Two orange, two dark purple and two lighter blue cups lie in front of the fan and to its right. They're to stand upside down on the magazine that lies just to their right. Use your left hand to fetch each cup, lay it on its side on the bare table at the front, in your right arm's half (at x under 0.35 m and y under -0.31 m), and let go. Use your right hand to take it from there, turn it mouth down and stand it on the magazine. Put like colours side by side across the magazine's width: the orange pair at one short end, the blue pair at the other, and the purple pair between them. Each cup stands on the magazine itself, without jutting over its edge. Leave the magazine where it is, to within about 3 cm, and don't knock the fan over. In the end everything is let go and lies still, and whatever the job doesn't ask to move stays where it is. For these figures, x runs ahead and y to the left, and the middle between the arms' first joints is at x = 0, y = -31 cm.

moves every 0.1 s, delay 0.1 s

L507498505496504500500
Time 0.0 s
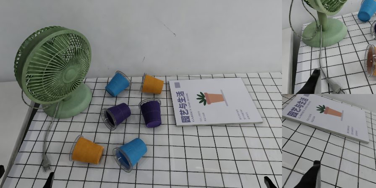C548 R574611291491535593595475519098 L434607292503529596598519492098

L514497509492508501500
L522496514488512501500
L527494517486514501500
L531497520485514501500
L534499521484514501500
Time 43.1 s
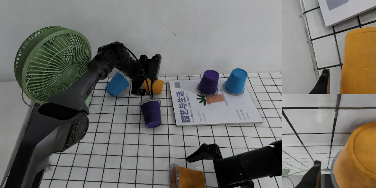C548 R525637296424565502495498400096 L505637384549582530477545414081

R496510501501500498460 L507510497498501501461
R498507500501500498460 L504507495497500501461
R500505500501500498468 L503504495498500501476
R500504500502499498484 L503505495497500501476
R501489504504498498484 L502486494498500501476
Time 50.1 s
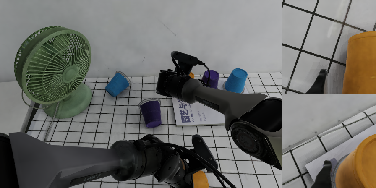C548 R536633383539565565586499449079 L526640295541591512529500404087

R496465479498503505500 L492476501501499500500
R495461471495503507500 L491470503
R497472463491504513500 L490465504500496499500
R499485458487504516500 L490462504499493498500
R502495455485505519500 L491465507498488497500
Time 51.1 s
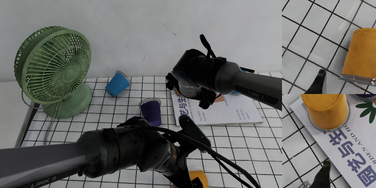C548 R532622354517589542580512441080 L520623298540589519546498411088

R504502466489505514507 L477490516499485501500
R505502460488506516507 L471491521499482501500
R504502459487506517500 L469492523499482501500
R503502461488506517505 L469493525500482501505
R503502462488506516500 L470495526500481502505
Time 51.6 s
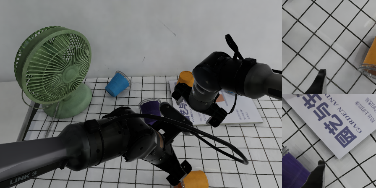C548 R533623339502597526574516434090 L512620305536590526563498422089

R503502464488506516506 L470496528500481502505
R503501465488507516500 L471497528500480502500
R502500467489507516500 L475497530500480501500
R502500468489507516500 L479497531501480501500
R501500470490507516500 L485499533501479500500
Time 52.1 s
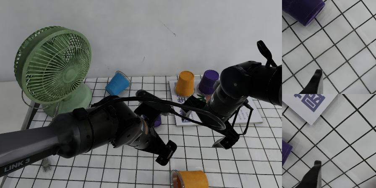C548 R534624323483598509565518426097 L502620316526590535580500440095

R501500472490507516500 L489501532501479500500
R501500474490507516500 L494501531500480500500
R501499475491507515500 L498501530500480500500
R501499476491507515500 L500501528500481500500
R500499477491507515500 L501502526501481500500
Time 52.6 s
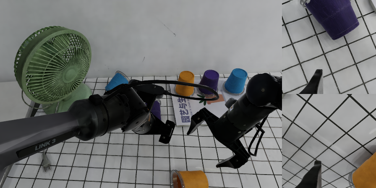C548 R535625311464593498555519419097 L500621327517589542593500462095

R500499478490507515500 L502501524501482500500
R500499479491507514500 L502501522501482500500
R500498479490507514500 L502500520501483500500
R499498480490507514500 L503500518501484500500
R498497481491506514500 L503500516501485500500
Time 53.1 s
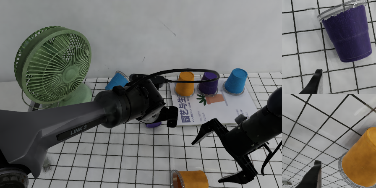C548 R535626303447585492544519412097 L502623337507589546599500485095

R498497483491506514500 L503500514501486500500
R498496488494505510500 L501499509501489500500
R498496490494504510500 L500498508501490501500
R499496490494504509500 L500498508501490501500
R499496491494504508500 L500497507501491501500
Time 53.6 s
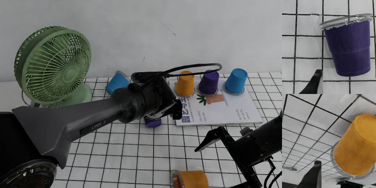C548 R535626298436576489536517408097 L504624341501588548600499499095

R498497491494504508500 L499498507501491501500
R498497491494504509500 L500498507501491500500
R498498490493505510500 L500498507502490500500
R498498490493505511500 L500498507502490500500
R498498493494504508500 L499497505501493501500
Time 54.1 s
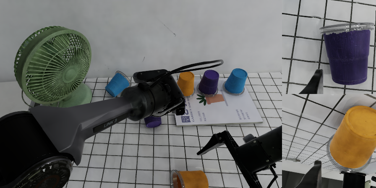C548 R535626295429569489530516406097 L506625344497587549600498510095

R498497496495502505500 L497496503501495501500
R498497497496502503500 L497496502500497501500
R498497498496502503500 L497496502
R499498498497502503500 L497496501
R499498498497502503500 L497497501
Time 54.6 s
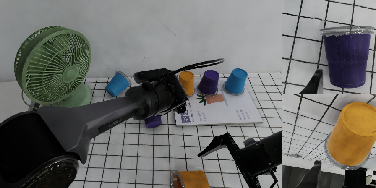C548 R535626294426566489528515405097 L506625345495587549599498513095

R499498498497501502500 L497497501
R499499498 L498498501
hold
hold
hold
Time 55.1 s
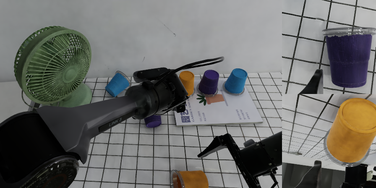C548 R535625293425565488527513405097 L505624345494587549599499515095

hold
R492512503501504499500 L495513506497499498500
R484524506501508498500 L491526511493498496500
R480531506502508498500 L491536513492498496500
R481532505502505498500 L493539513494499497500
R484527504502502498500 L497534510497501499500
R487523502 L497530508500501500500
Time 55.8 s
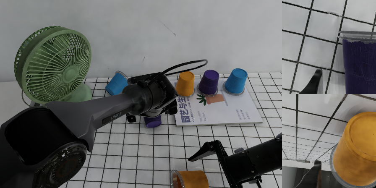C548 R528634294424564493519512402097 L501635348493591542598499520095

R490518501502500498492 L499523505500502500493
R493515500502500498492 L499519504500502500493
R496511500502499498460 L500512502500501500460
R498507499502499498460 L500508502500501500460
R499505499501499498468 L500505502501501499469
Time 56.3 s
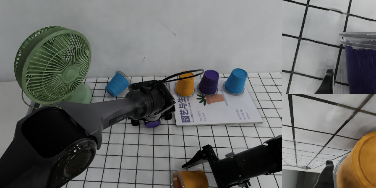C548 R525639295424564494517512402068 L501643349492591541598500518067

R500504499501499498483 L500504502501501499483
R499488502504497499483 L502490501501500498483
R498472505506495499483 L503477501501500497483
R499472513512493494490 L496473495499501498490
R501479519518490490490 L490472490499502499490
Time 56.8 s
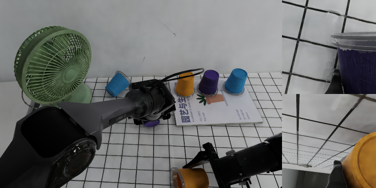C548 R524636296424565495518514403060 L501641350493591542598498519060

R503487524521488487490 L485476486500504498490
R505490528522489486490 L481481483500506498490
R505491530522489486490 L480483481501507497490
R504491530522489486490 L482482481501508497490
R504492531522489486490 L484481480502508497490
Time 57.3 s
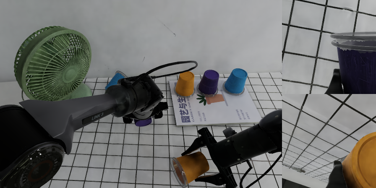C548 R526632304435576500536531412060 L494632344496591541599498514060

R504492531522489487490 L485482480501507498490
R504493531521489487490 L486484478501507498490
R504494532521488486490 L488486477501507498490
R503494533521488486490 L492488473502509498490
R503494533522488486490 L496490471502510498490
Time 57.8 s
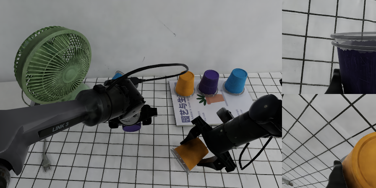C548 R527631313448585509555541428060 L487625335500591542600497506060

R503494533522489486490 L502492468502511498490
R503492533522489487490 L508494466501512499490
R502491534523488487490 L517498466501512499490
R501491535523488487490 L522500467501512499490
R500490536523487487490 L528503468501512499490
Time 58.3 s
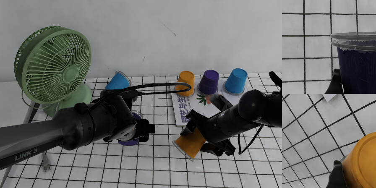C548 R530631322462590522573544448060 L488623322505591541600497493060

R499489536523487487490 L530505470501511498490
R499488535524487488490 L531507474501511498490
R498488534524486489490 L531508476501510498490
R498487534524485489490 L531510478500510499490
R497487534523485489490 L531513479500509500490
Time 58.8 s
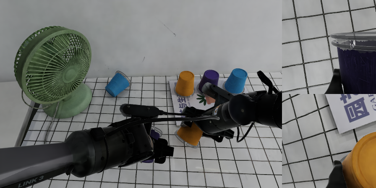C548 R532631333473588538588539472060 L499625311511590541598497479060

R496486533523484490490 L531513481500509500490
R495486533523483491490 L532510484500508499490
R494485532523482491490 L531509486500508498490
R494486531522481491490 L530509486500508498490
R496487530521481492490 L528509487501508498490
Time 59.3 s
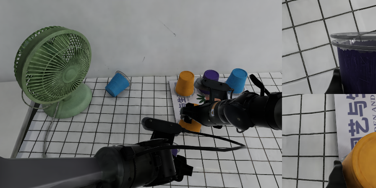C548 R533630342477582553596528500060 L509630304514591539595499469060

R497487529520480492490 L527510487501507499490
R497486527520479493490 L525509488501507499490
R497486526519477493490 L524509489500507499490
R496487524518476493490 L523507490500507499490
R495488521516476493490 L523506490500507499490
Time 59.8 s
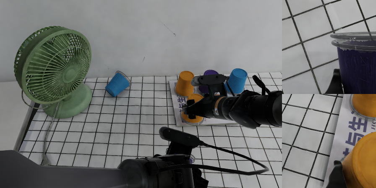C548 R536630352472573562595513528060 L518634300516591538592500462060

R493489519514476494490 L521505489501507499490
R492489517513478495490 L519505490501507499490
R491493512510484498490 L516507492501507499490
R490496507507489500490 L513508494500506498490
R490495505505493501490 L510507496500504498490
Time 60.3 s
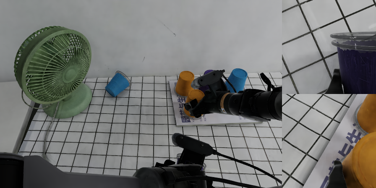C548 R537632357463569562586500551060 L524637297518591538590501456060

R491494505504496502490 L507507497500503498490
R492495505504497503490 L506508497
R492494505504497503490 L505507497
R492496505504497502490 L503508496
R493500504504497502490 L503510496
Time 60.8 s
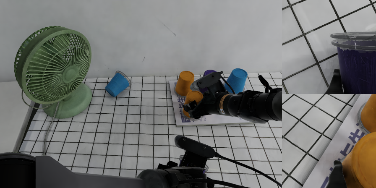C548 R536633357461568563585500553060 L525639297519591538589500455060

R493500503503497502490 L502510496
R493500502502497501490 L501508496
R494499501502497501490 L501505495
R494499501502497500490 L501504495
R494499501502497500490 L501503496
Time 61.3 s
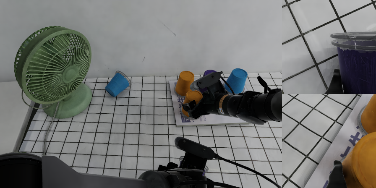C548 R536633358460566564585500553060 L526641297519590538589500455060

R495499501502497500490 L501504496
R495499500 L501503496
R496499500 L500502497
R497499500
R498500500
